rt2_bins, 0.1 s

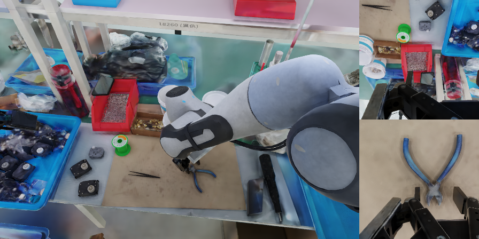R 457 -46 34, -19 -17 -97, -70 71 1, 51. L 347 361 411, 48 -2 -88, -1 100 -2, 88. Camera 53 -11 811, 63 2 -77, 3 -100 0

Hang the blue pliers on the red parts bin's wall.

0 128 128 127 128 128 128 107 128 128 128 128 128 128 1
